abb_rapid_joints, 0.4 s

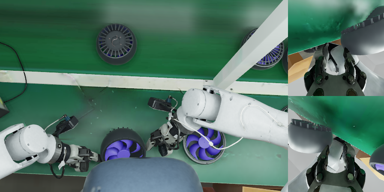R joints -10 -51 -24 -96 52 23 46, 222 -39 81, -45 53 -72, -6 -82 -57, 43. L joints 42 -21 -2 -114 -38 18 -35, 183 147 79, -17 -64 -75, 27 -76 58, 44. Camera 194 -8 1288, 16 0 -99, 1 -100 0
T_ROB_R: MoveAbsJ [-9.7,-50.9,-23.9,-96.3,52.0,23.0,46.2], vmax, fine, tool0;
T_ROB_R: g_MoveTo 43.5;
T_ROB_L: MoveAbsJ [42.4,-20.8,-1.9,-114.4,-38.1,18.2,-34.9], vmax, fine, tool0;
T_ROB_L: g_MoveTo 43.5;

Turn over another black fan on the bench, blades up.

T_ROB_R: MoveAbsJ [-10.1,-57.7,-23.7,-89.6,58.0,34.2,49.5], vmax, fine, tool0;
T_ROB_R: g_MoveTo 45.0;
T_ROB_L: MoveAbsJ [40.6,-27.0,-2.7,-108.0,-45.1,27.7,-40.8], vmax, fine, tool0;
T_ROB_L: g_MoveTo 45.4;
